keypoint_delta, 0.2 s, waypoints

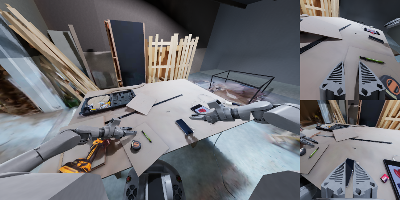R 328 470 478, -51 64 57, 74 0 67, 29. L -146 588 443, 65 58 50, 70 -20 -68, 59. Base. Camera 612, 0 55 84, 100 1 0

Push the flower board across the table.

R500500500496500496503500503 L503501496497500502503500496 B500500500
